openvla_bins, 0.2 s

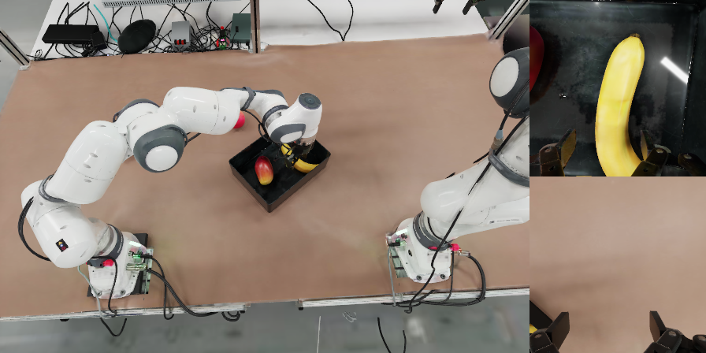R 569 -503 910, 0 48 87, 100 2 -1, 84. L 132 -58 1184, -1 46 89, 71 -62 33, 69. Camera 1076, -1 -44 -90

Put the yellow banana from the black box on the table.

128 128 128 128 128 128 253 128 131 133 129 128 128 206
